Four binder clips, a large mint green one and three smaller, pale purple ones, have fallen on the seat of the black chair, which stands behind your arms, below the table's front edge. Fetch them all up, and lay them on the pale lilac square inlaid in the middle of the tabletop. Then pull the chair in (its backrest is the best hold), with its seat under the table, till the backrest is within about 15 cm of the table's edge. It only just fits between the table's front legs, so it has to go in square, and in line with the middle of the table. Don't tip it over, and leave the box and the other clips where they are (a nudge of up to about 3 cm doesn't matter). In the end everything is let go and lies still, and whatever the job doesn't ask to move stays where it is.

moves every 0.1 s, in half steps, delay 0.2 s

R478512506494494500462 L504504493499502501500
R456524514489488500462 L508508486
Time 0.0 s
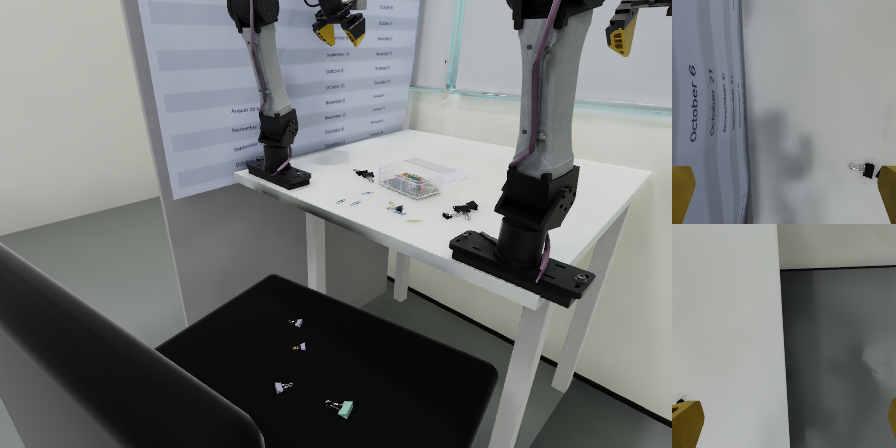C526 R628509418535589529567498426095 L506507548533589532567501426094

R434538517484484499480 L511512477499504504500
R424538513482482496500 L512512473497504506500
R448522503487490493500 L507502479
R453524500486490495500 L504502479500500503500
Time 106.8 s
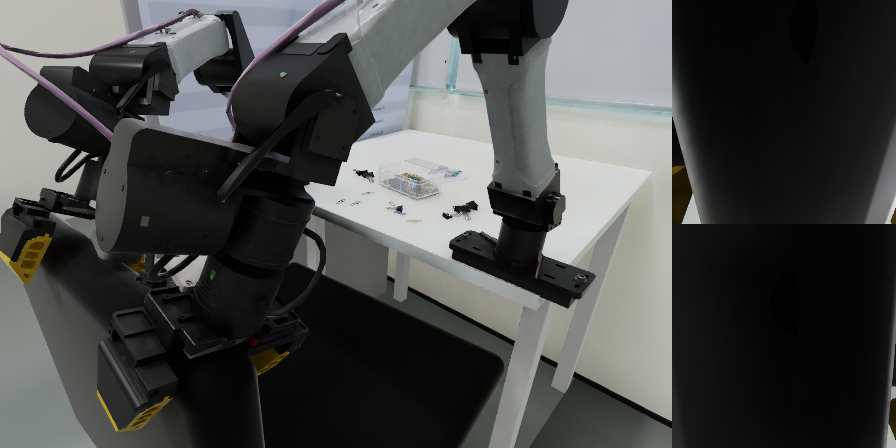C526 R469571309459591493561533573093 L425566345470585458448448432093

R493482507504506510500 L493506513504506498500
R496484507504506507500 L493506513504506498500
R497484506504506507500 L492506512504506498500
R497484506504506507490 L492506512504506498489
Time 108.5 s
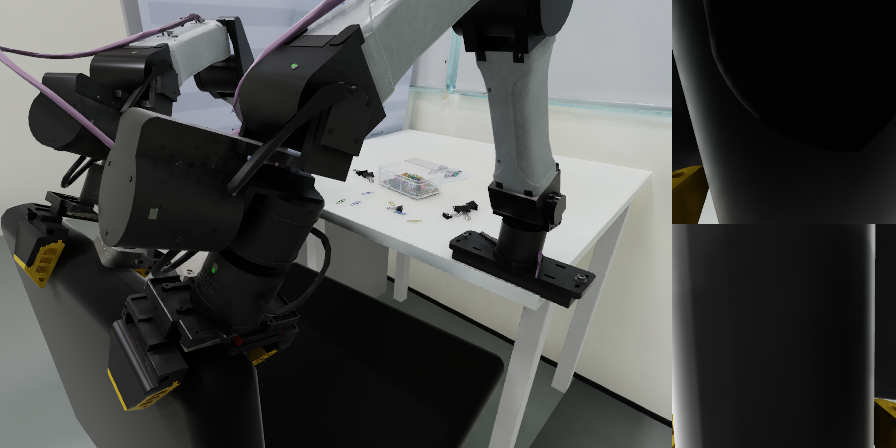C526 R468568310453588498562534571072 L426567346469587461446450432079

L492502506
L492502506
L492502506
L492502506
L492502506
L492502506
L492502506
L492502506
L492502506
L492502506
L492502506
L492502506
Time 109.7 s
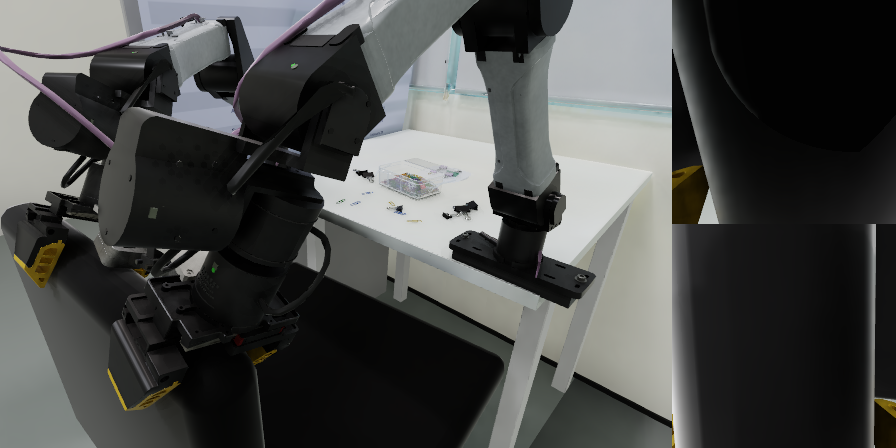C526 R468568310454589498561534571072 L426567346469587461446450432079

L492502506
L492502506
L492502506
R496498510503498503490 L493492513502502504490
R489494523507494507490 L495484520503502506490
R485494530509492508490 L492476528503502508490
R483494536513492512490 L491468533505504513490
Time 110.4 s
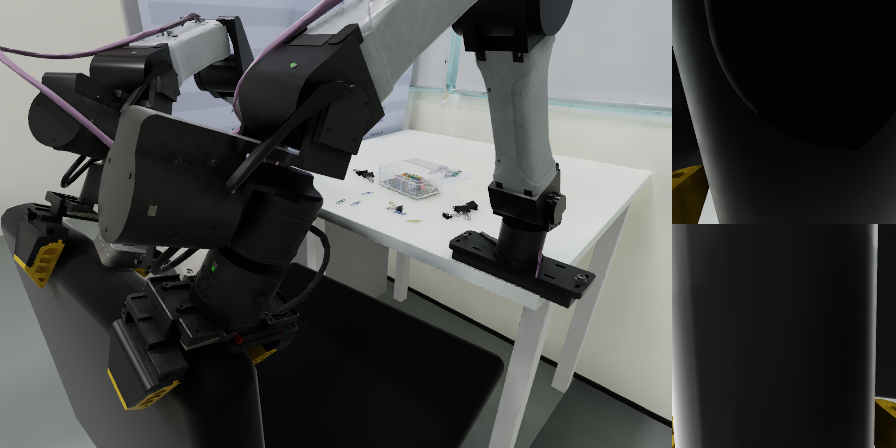C526 R468568310454589497561534572072 L426567347469587461446450432079

R478490540517490514490 L485462539506506517490
R470490546522490518490 L480454544508508521490
R466488550523492519490 L477450550506510522490
R462490555525492521490 L473448554508510524490
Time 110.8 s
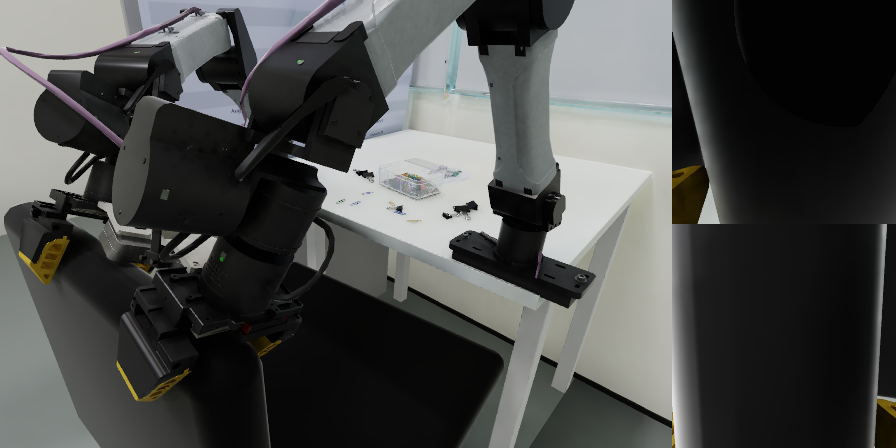C526 R469568312455589494558535573072 L427567348470586459446450432080

R459492555525492521490 L472450556509512525490
R458494553527492521490 L470452555511512524490
R456496555527494521490 L469456556511512524490
R456498555526494519490 L469458559511512524490
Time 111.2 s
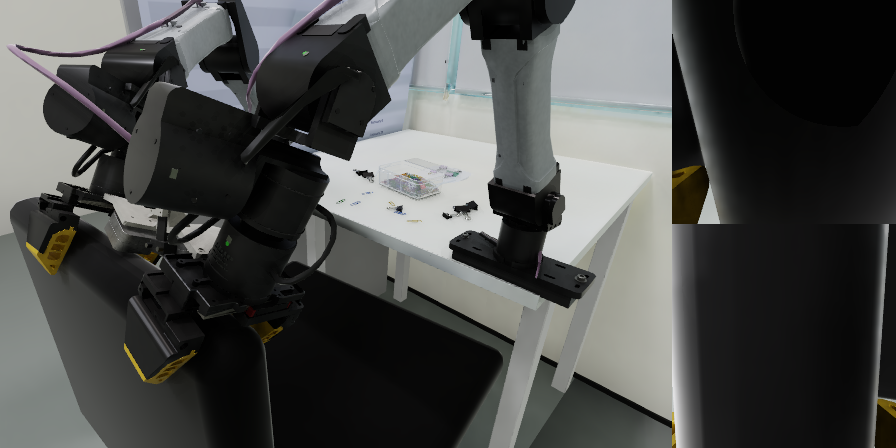C526 R469566315454588493558536573072 L427566351470586458446449433080

R455500556526494519490 L470460560512512525490
R456502555526494519490 L470464560513512524490
R458502553527494518490 L472466559513512524490
R458504553527494518490 L472466559513510524490
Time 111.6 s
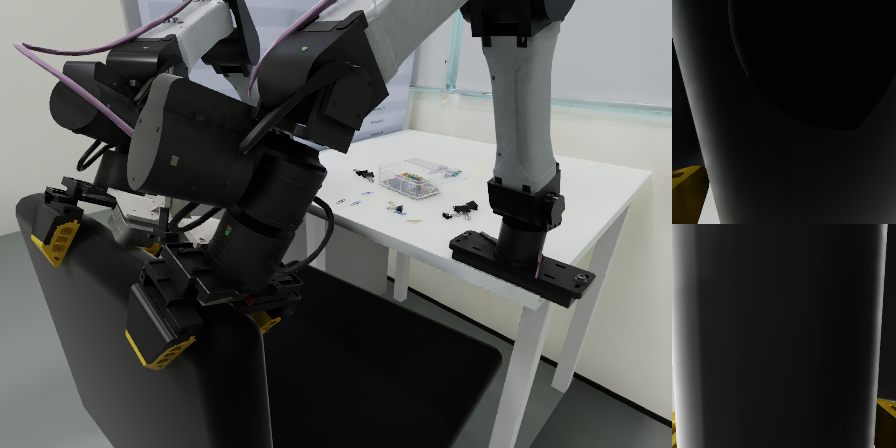C526 R468566317453588493558537573073 L426565354469586458445448434080

R458504553527494518490 L472470562515510522490
R459506555527494518490 L475472561515510522490
R460506553526492516490 L475472561515510522490
R460508553526492516490 L476474563515510522490
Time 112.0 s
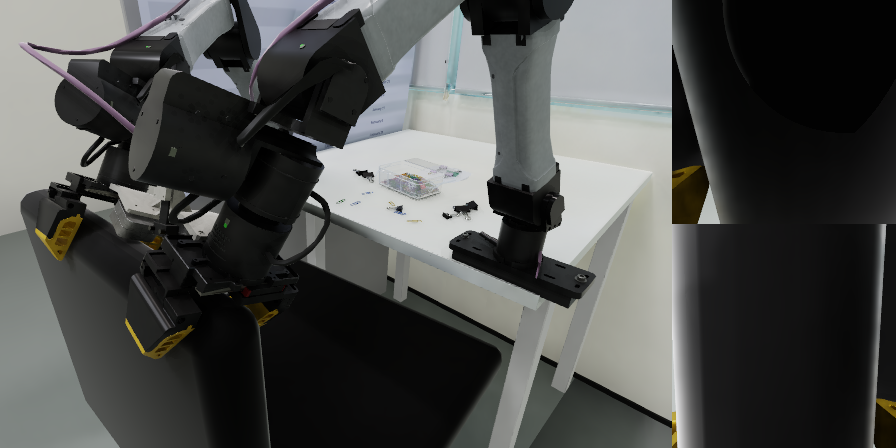C526 R467565319452588494559537572073 L426565356469585458445448435080

R460510553527492515490 L476478563518510522490
R460512553527492515490 L476480563518510522490
R462512555527492515490 L478482564518510522490
R463514556527492515490 L478482567518510522490
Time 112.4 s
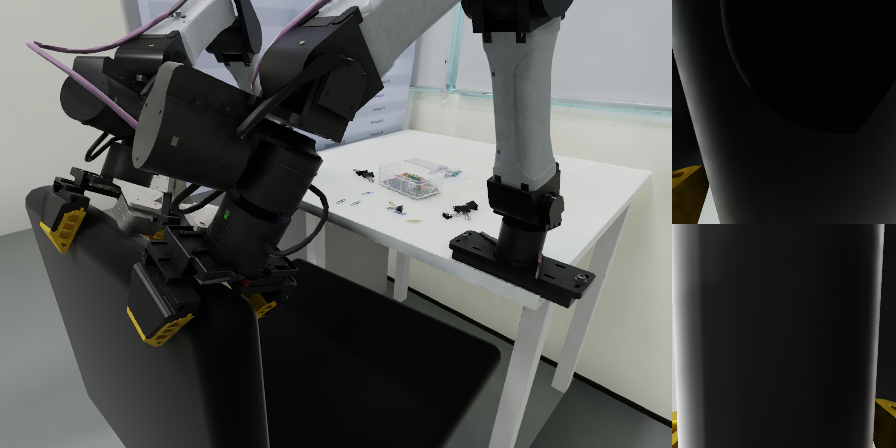C526 R467564322452587494559538571073 L425564359468585458444447436080

R463514556527492515490 L478486567519510521490
R462518555527492512490 L479488566519510521490
R462520555527492512490 L479490568520510522490
R463520556527492512490 L479492571522510521490
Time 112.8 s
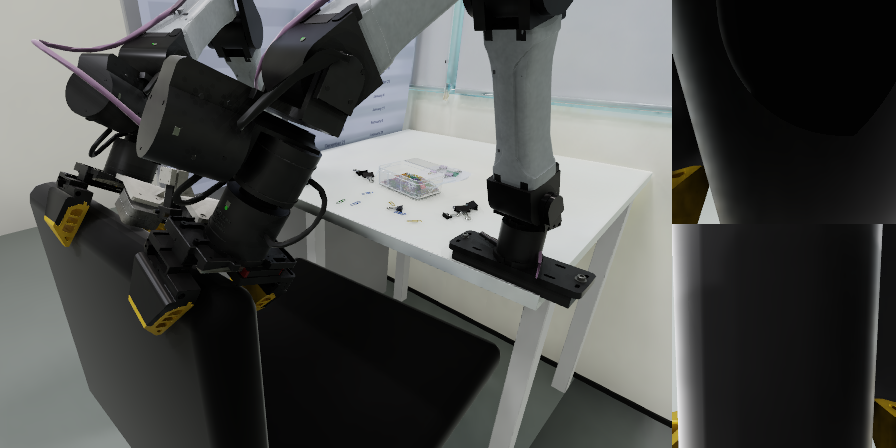C526 R466563324451587494560539570073 L425563361467585458444447437080

R463520556527492512490 L481494570522510521490
R466522556529492511490 L483496570522508521490
R466524556529492511490 L482498571522508521490
R466524559529492511490 L483500573523508519490
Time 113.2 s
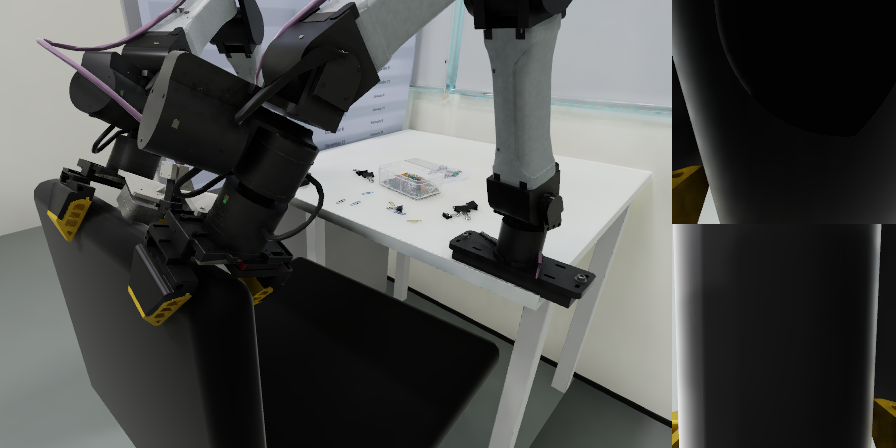C526 R465563326450586494560540569073 L424563364467584458443446438080

R469526556529492511490 L485502571523508519490
R470526557528492508490 L486502572525508521490
R469528559528492508490 L486504575525510521490
R469530559528492508490 L486506575526510519490
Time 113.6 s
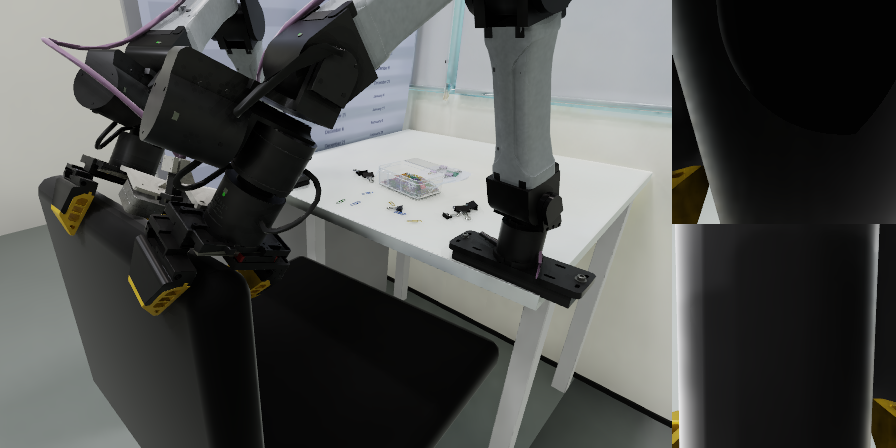C526 R464562329449586495560541569073 L424562367466584457442446439080

R472530559528492508490 L488508577526508519490
R472532559530490506490 L489510575526508519490
R472532559530490506490 L489512578527508521490
R473536557530490506490 L491514577529508519490
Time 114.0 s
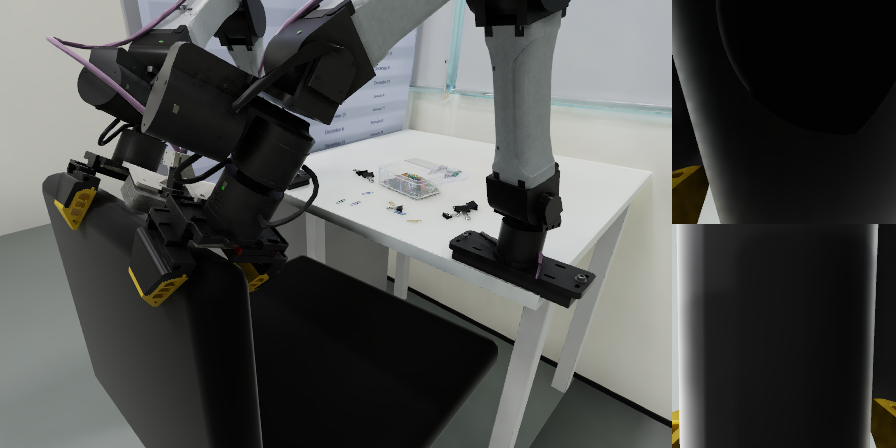C526 R463561331448585495561541568074 L423562369466584457442445440080

R473536554530490506490 L492514572529508519490
R476538552528490505490 L492516572529508519490
R477544530525494499490 L491522550527506515490
R480548512523498497490 L492526531526506511490
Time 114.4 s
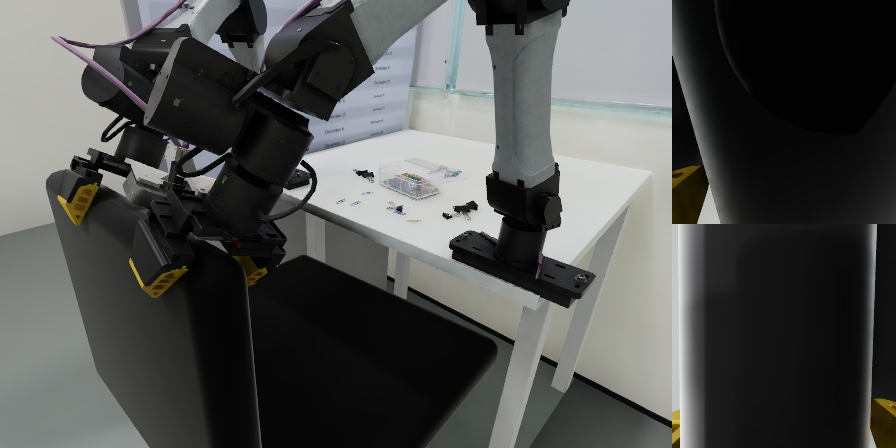C526 R462560333447585495561542567074 L423561371465583457442445441080

R480550509521498495490 L494528527527506509490
R482550499518500492490 L493528516524504506490
R486546498517502491490 L496526516523504505490
R489542497512504490490 L498524514520504505490
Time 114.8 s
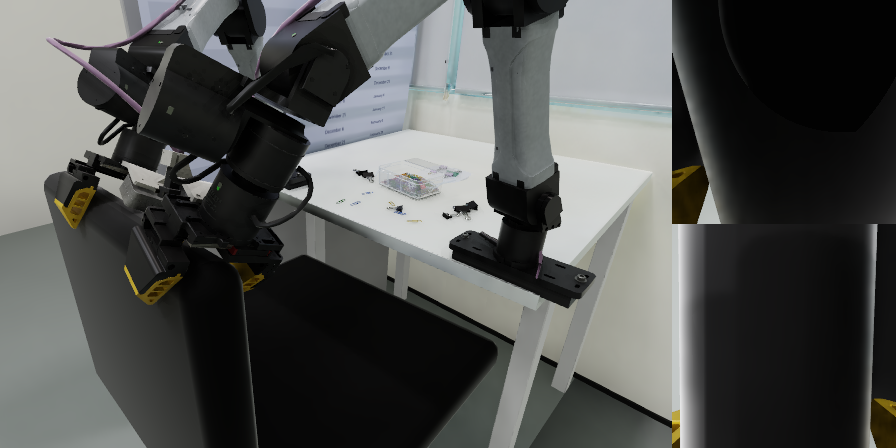C526 R462562331447585496562541567074 L422562370465584458441445440080

R493538499511504488490 L499522516518504504490
R496534502510506490490 L502520516517504502490
R500530500507506490490 L503518514517504502490
R500528500505508489490 L505518513514504502490
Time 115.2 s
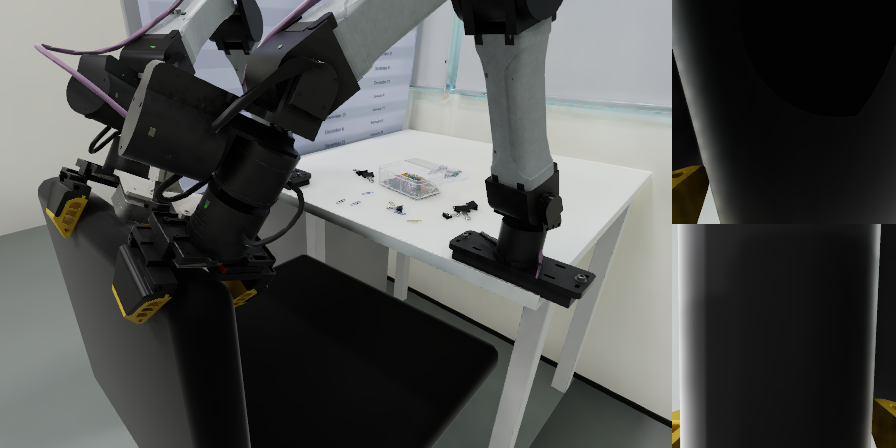C526 R460564328449586498562539568074 L421564367466584459441446440080

R501526499504510487490 L505516513513504501490
R503524500501510487490 L505516513513504501490
R503522503503510489490 L505514515513504501490
R502520507501510490490 L505512518513506501490
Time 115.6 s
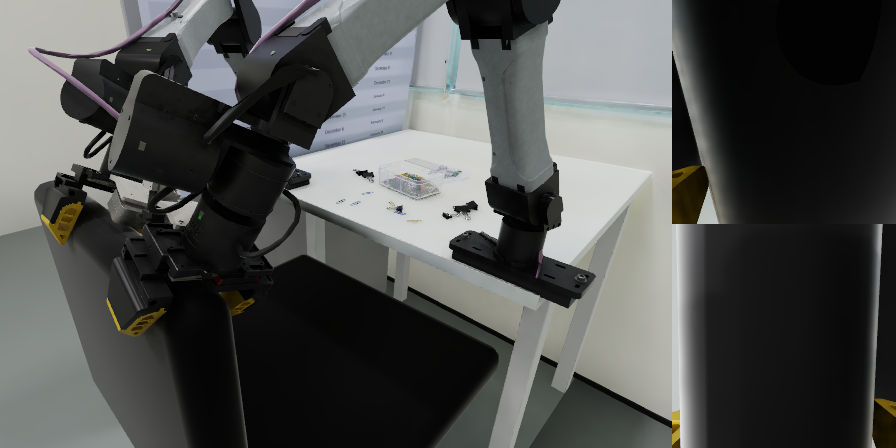C526 R460566326450586498563538568073 L421565365467585458441447439080

R503518511501510490490 L505512521514506502490
R502516513501510490490 L505510524514506502490
R502516513501510490490 L505510524514506502490
R502516513501510490490 L505510524514506502490
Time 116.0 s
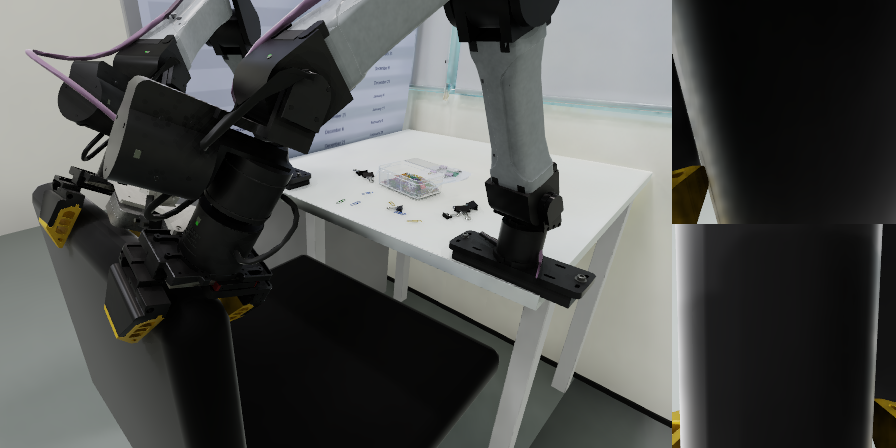C526 R460566325450587499563537569073 L421566364467585458441447439080

R502516513500510492490 L505510524514506502490
R502516513500510492490 L505510524514506502490
R503516514501510490490 L505510524514506502490
R503516514501510490490 L503510525514506502490
R502516516501510490490 L505510524514506502490
R502516513501510490490 L506510525514506502490
R502516513500510492490 L505510524514506502490
R503504517501512496490 L505498518506510500490
R503494520500512500490 L506488511497514497490
R506492528500518500490 L509480517494520497490
R508490535499524501490 L510474521493528496490
R510486545499530501490 L511468527490534496490
R507484554499536501490 L509462531489540495490
R509482561497540503490 L509458539487546496490
R510480568499542504490 L511456544486550495490
R516480573499544504490 L517456549486550495490
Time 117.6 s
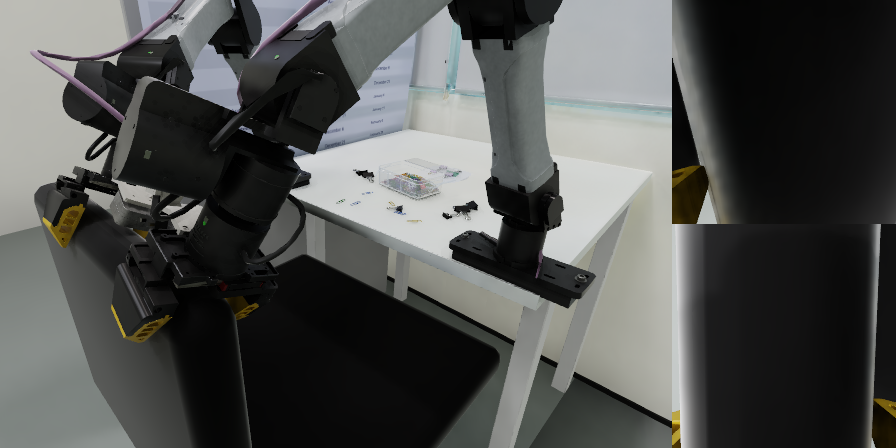C526 R461566325450587499563537569073 L422566364468584457441446439081

R517482575497544503490 L515456551486550498490
R515480575496542504490 L515456551486548498490
R500500500500500500490 L500500500500500500490
R500500500500500500490 L500500500500500500490
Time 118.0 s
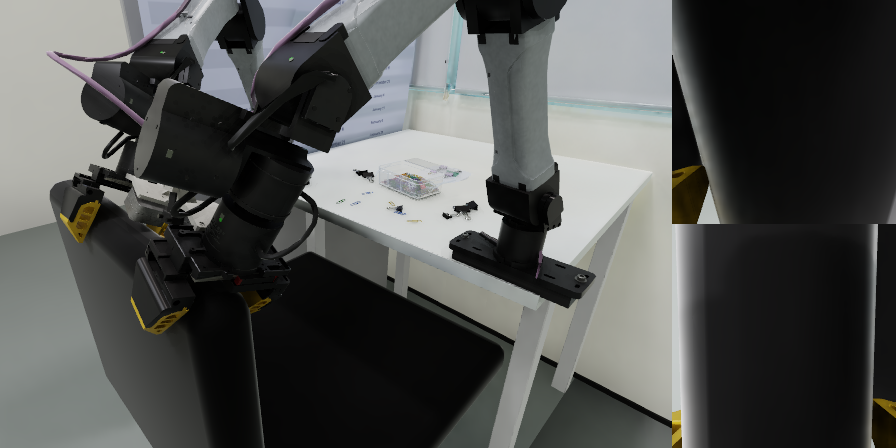C526 R464567328451587500564536568072 L425566368468585458439448440080

L493496490
L491496492
R497498503 L491496492
R497498503 L494496494
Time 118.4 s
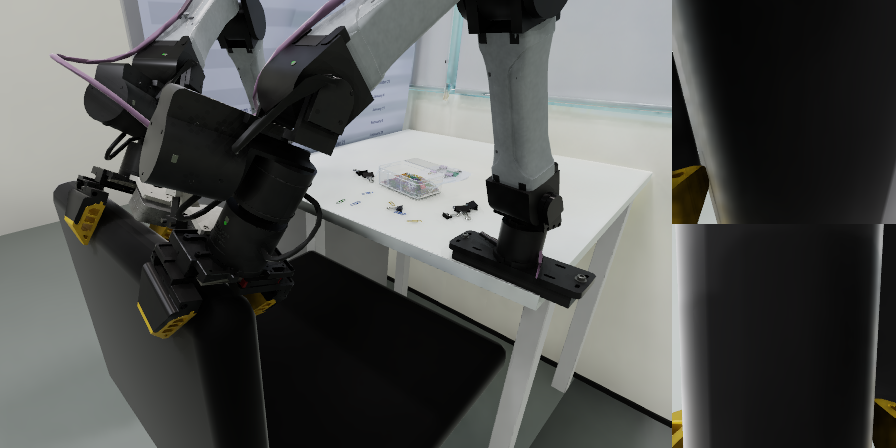C526 R465568328452588500563535569072 L426566368470585457439448440080

L499498499500500500490
R497500503 L500500500
R497498503
R497500503
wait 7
R497498503
hold
hold
hold
hold
R499500501
R500500500500500500490
hold
hold
hold
hold
hold
hold
R505494515501510499490 L511490505498504496490
R508488532501522499490 L523478511497510489490
R512482545504530498490 L532470516498514484490
R518476556504538498490 L540462522497518480490
R521474562504542498490 L545458526497520477490
R523472569506544500490 L550456531495520476490
R527474573506544500490 L553456537497522477490
R529476577506544500490 L553458542497522477490
R530478581506544500490 L552460550498522479490
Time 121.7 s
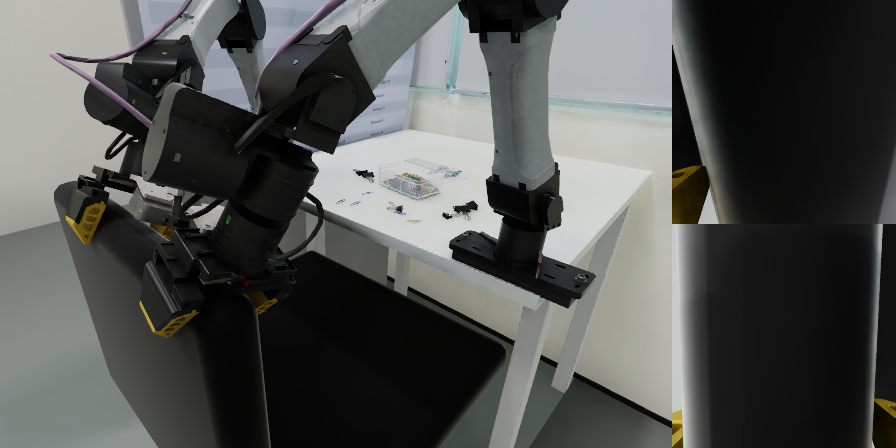C526 R466568329452588500564535569072 L427566368471585457439449440079

R529480586507546498490 L550464555497524480490
R528482587506546500490 L550466558498524482490
R526486588506544500490 L547468561498524482490
R526488586504542498490 L547470558498524484490
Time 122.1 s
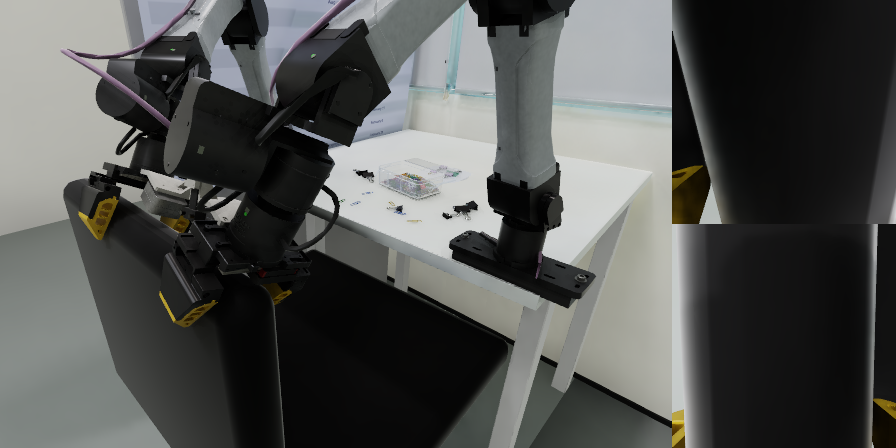C526 R469567332452588501564534568071 L430566371473586457438450440078

R525488584504542498490 L544472558500524486490
R522488584506540500490 L540472557500524489490
R522488584506540500490 L540472557500524489490
R523486583506540500490 L538470556500522492490
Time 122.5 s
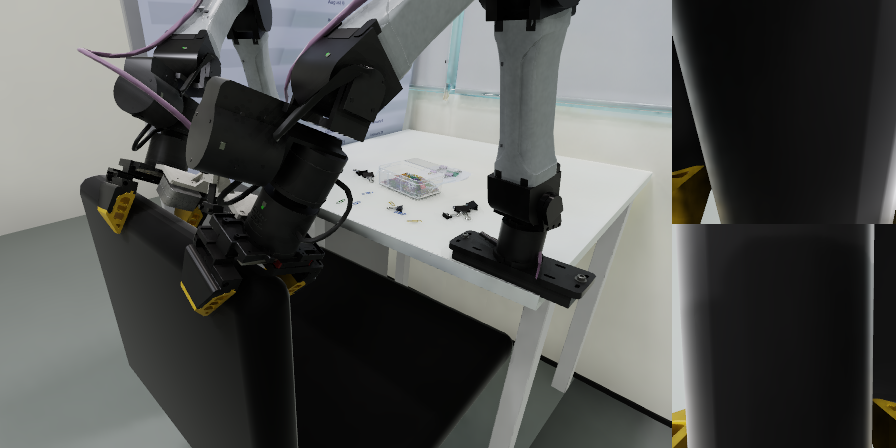C526 R473567336453588503566533567071 L434566375475587457436452440077

R523488583506540500490 L538472556500522492490
R522490584507538501490 L537474557501522493490
R523490586507538501490 L535474559500522494490
R522492587507538501490 L535476559501522496490
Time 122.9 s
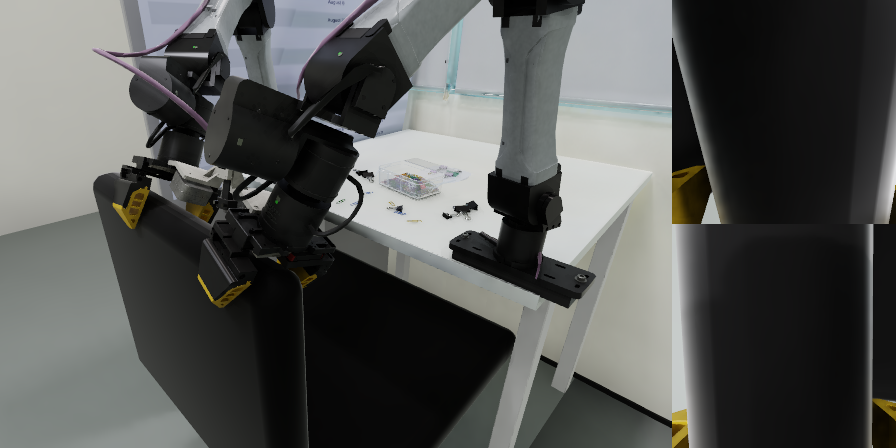C526 R476567340454589503567532567071 L437565379476587457435452441076

R522492587508538500490 L533478561501522496490
R519494587508538500490 L533480561504522496490
R519494587508538500490 L531480563504522496490
R522494587508538500490 L533482561504522496490
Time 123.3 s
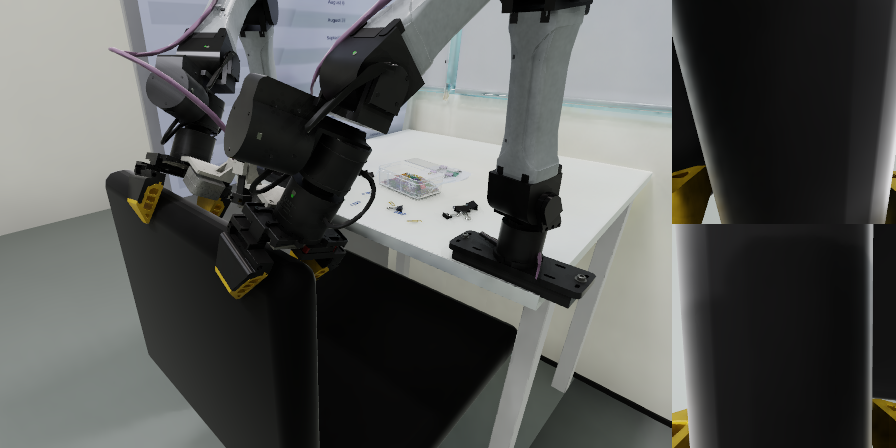C526 R479567343454589503567532567070 L440565383476587456435452441076

R522494587510538501490 L533482564504522498490
R521496589510540501490 L533484564506520497490
R521496589510540501490 L531486566506520497490
R521496589510540501490 L531488566507520498490
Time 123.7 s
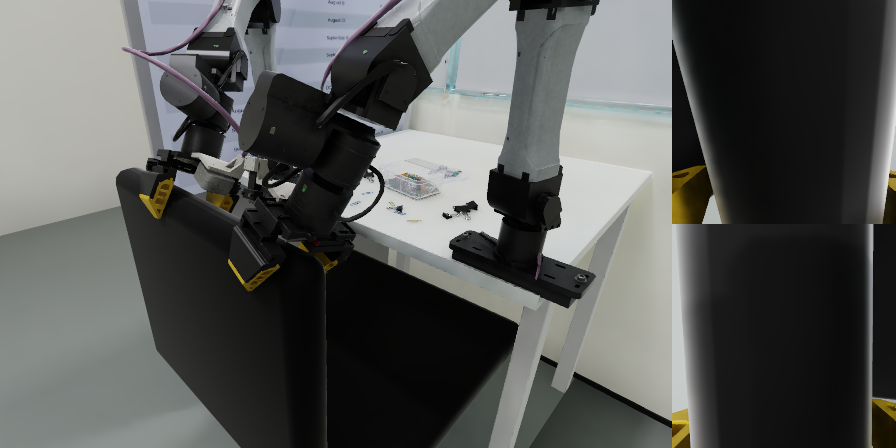C526 R482567347454589503567532567070 L443565386476587456434453442076

R521496589510538501490 L530488567507520498490
R522496590510540501490 L530488567507520498490
R521496591510540501490 L530490570507520498490
R519498590510540501490 L529490569507520498490
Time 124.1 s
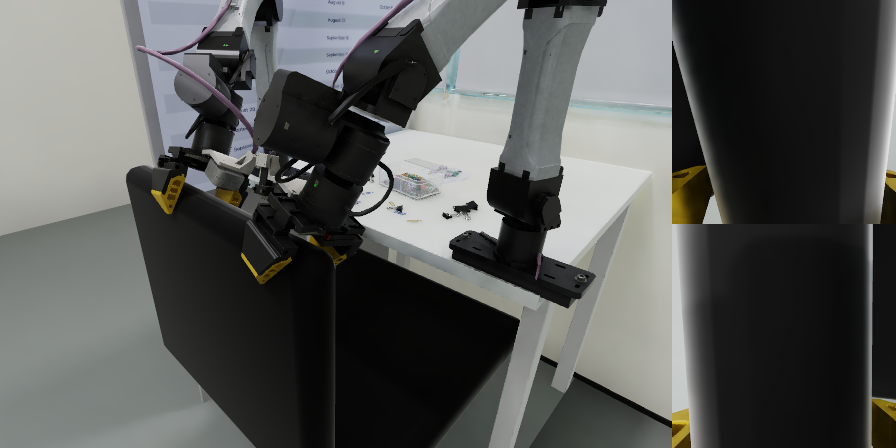C526 R484567350454589503567532567070 L445565390476587456434452442075

R519498590510540501490 L529492569507520498490
R519498587511540500490 L527492567507520498490
R519498587511540500490 L527494567508520500490
R516498584511542500490 L526494563508520500490
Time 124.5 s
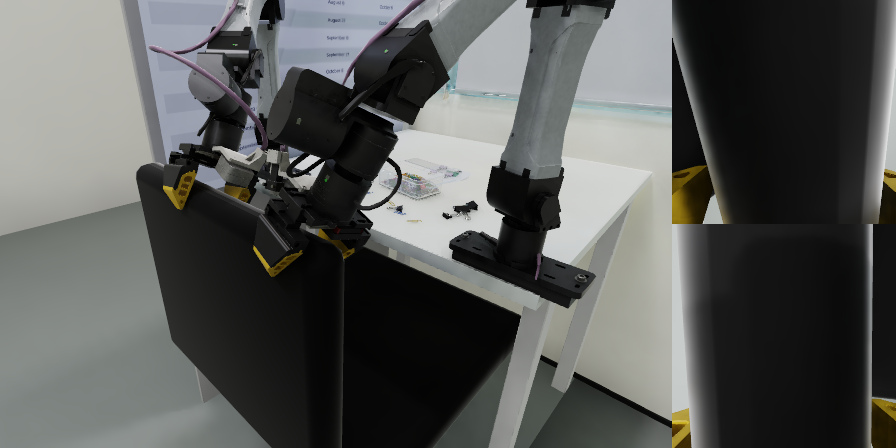C526 R487567354454589503567532566070 L448565393476586456433452443075

R516498582510540501490 L523494560508520500490
R506500564509532503490 L513498548507516504490
R498500548506526503490 L504500540506512506490
R491502538504522501490 L495502534506512508490
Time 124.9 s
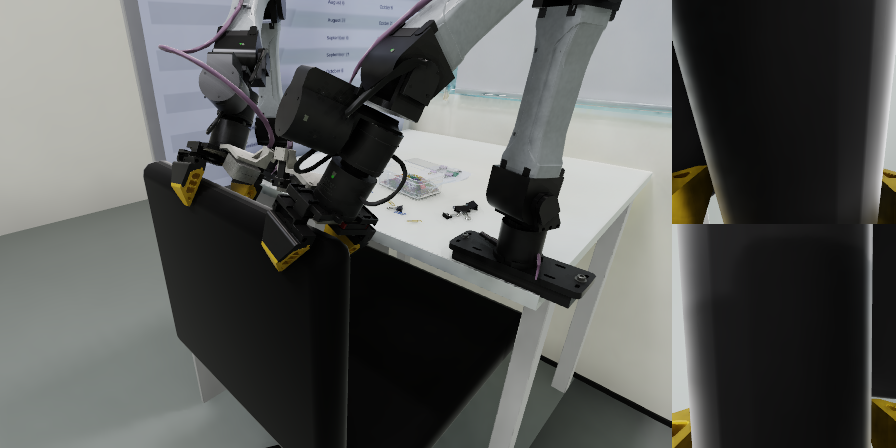C526 R489567356454589503568532566070 L450564396476586456433452443075

R491502538504522501490 L494502533506512508490
R487502531503518503490 L491504530507510510490
R484502526502516504490 L488506527506510511490
R482502522502512504490 L488506524507508513490
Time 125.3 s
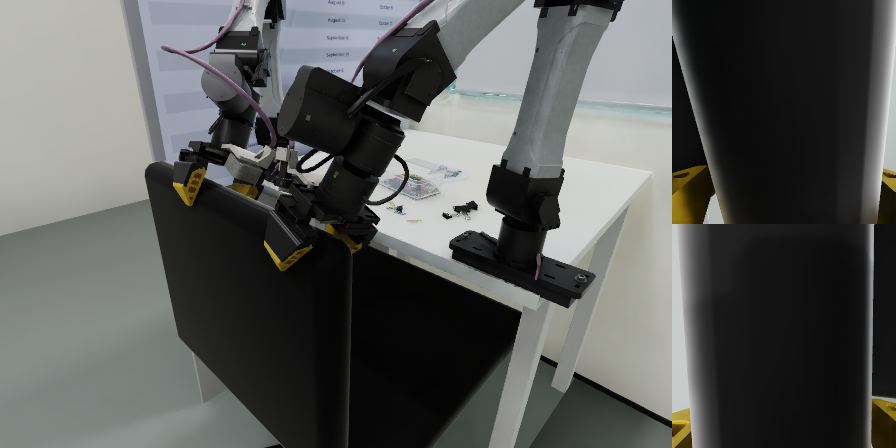C526 R489567356455589503567532567070 L450565396476586456433452443075

R479502516500510506490 L486508523506506514490
R475502512500506506490 L484508520507506515490
R473502508499504507490 L479510519508504518490
R472502509500506508490 L479508519508506518490
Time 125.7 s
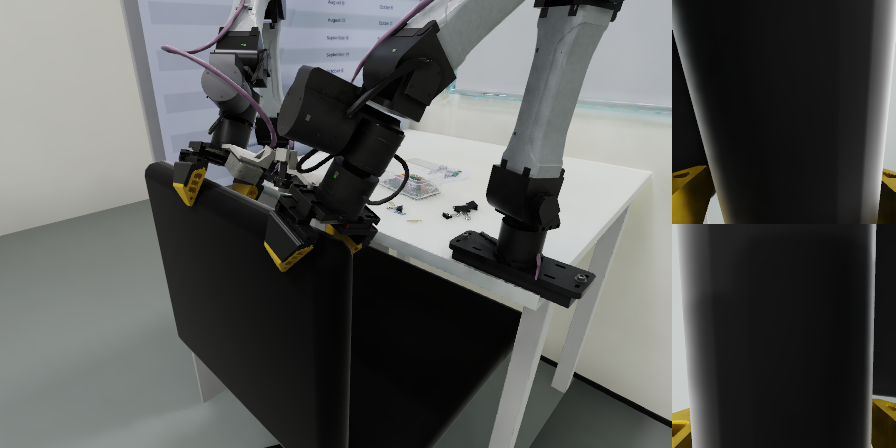C526 R489567356455589502567532567070 L450565396476586455434452443075

R472502509500506508490 L481508520508506518490
R472502509500506508490 L481510520508506518490
R472502509500506508490 L481508520508506518490
R472502509500506508490 L481510520508506518490
R472502509500506508490 L479508519508506518490
R472502509500506508490 L479508519508506518490
R472502509500506508490 L481508520508506518490
R473502511500506508490 L481508520508506518490
R472502509500506508490 L479508519508506518490
R472502509500506508490 L479508519508506518490
R473502511500506508490 L479508519508506518490
R473502511500506508490 L479508519508506518490
R495500523503516503490 L499500518504508501490
R515500536507526496490 L520492516501510487490
R523498552510536496490 L529490525502516480490
R529498566513546493490 L536486534504520476490
R530496573513550495490 L542486540504522473490
R536494581514554494490 L545486546505524472490
R540496585514554494490 L545484548502524472490
R543496588514554494490 L549486552502524472490
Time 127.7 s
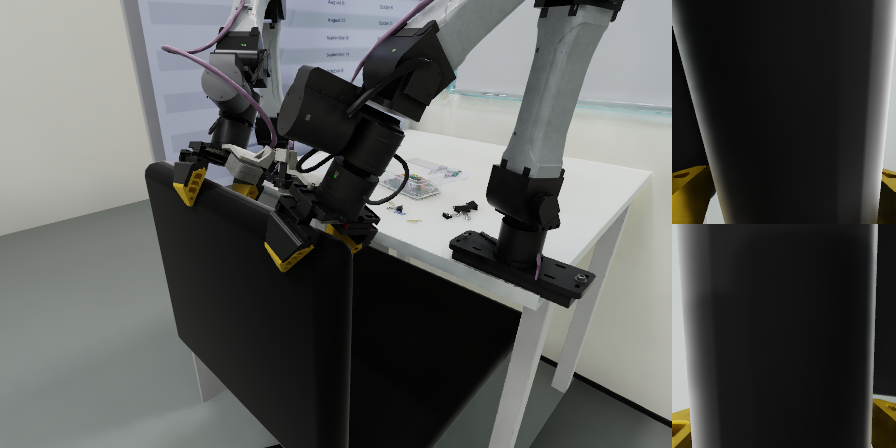C526 R489567356455589501567532567070 L451565396476586455433452443075

R545498592513552495490 L552486558504526473490
R543498594511552494490 L552488561502526474490
R542498595510552496490 L550490564504526476490
R538498594510552496490 L547490564502526477490
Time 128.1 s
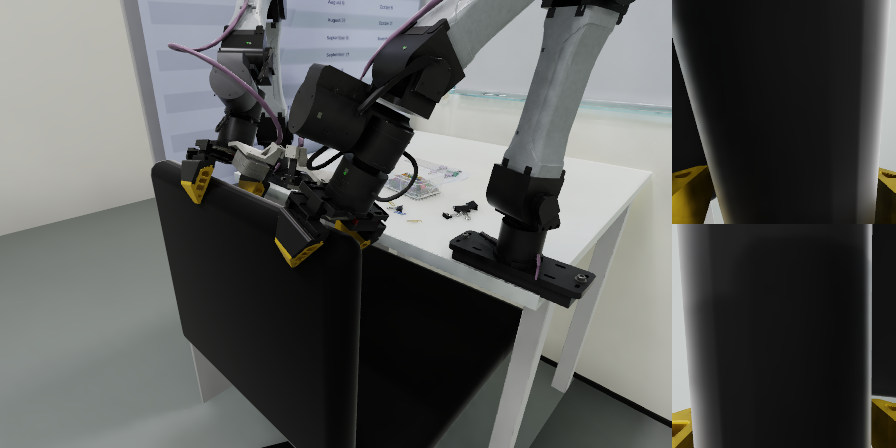C526 R493567358455589503568531567070 L454564398478587455432453443074

R538498591511550497490 L545492563504524479490
R536498590510550498490 L544492561504524479490
R538498588508550497490 L544494561505524480490
R535498588508550497490 L544494561505524480490
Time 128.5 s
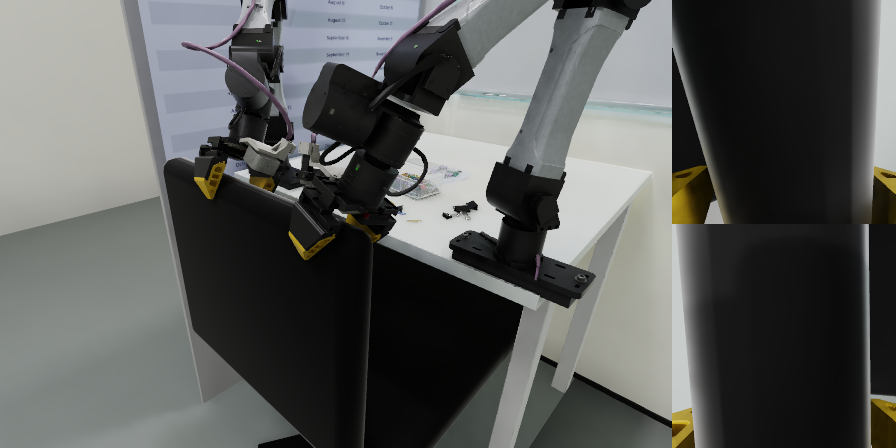C526 R496567362456590504569531566070 L457564402479587456431454444073

R535498588510550498490 L543496563504524482490
R532498588510550498490 L543496563504524482490
R533498587510550498490 L543496563504522482490
R533498587510550498490 L543496563505522483490
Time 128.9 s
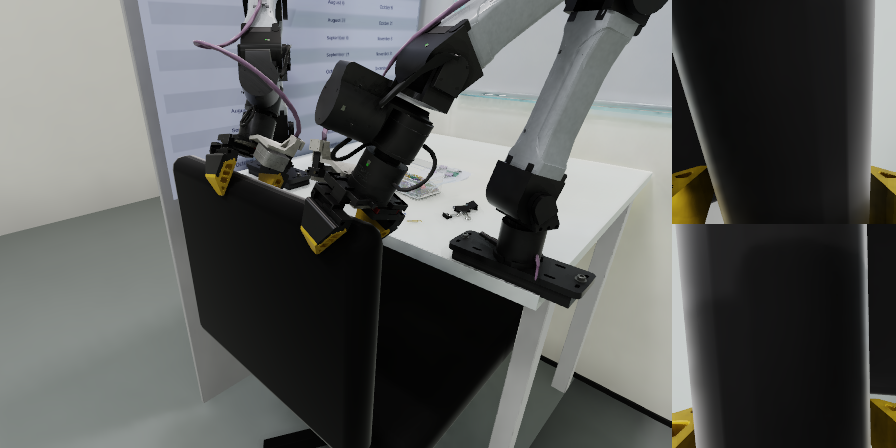C526 R499567366456590505569531565069 L461564406479587456430455444073

R532498585508550500490 L543498563505522483490
R532498585508550500490 L543498563505522483490
R532496585508550500490 L541498561505522483490
R530496584508550500490 L541498561505522483490
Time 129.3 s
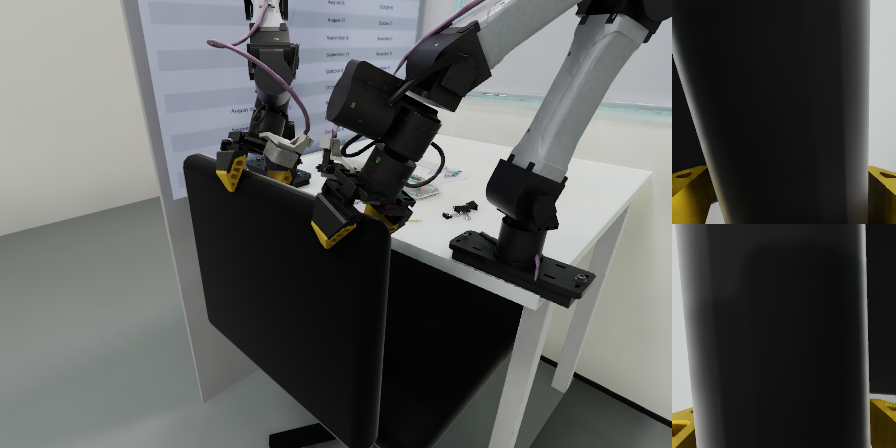C526 R503567370456590505570531564069 L464563410479587456429455445073

R530496584508550500490 L541498561505520483490
R530498584508550500490 L541498561504520482490
R529496586508550500490 L541500561504520482490
R529496586508550500490 L541500561505520483490
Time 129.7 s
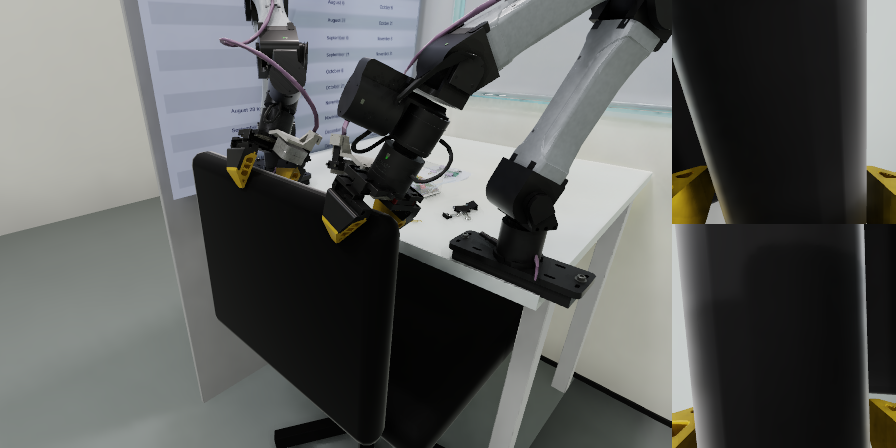C526 R506566373456590505570531564070 L467563413478587456429455446072

R529496583508550500490 L543500560505520483490
R528494584508550500490 L543500560505520483490
R528494584508552500490 L543500560504518482490
R525494584507552501490 L543500560504518482490
